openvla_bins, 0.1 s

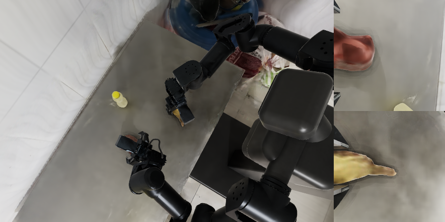R 48 -9 1061, 8 35 93, -89 45 -9, 57. L -151 159 978, -48 -5 88, 43 -88 18, 107. Camera 1055, 0 -21 -98

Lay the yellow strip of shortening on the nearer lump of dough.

128 128 128 128 128 128 125 128 128 128 128 128 128 255
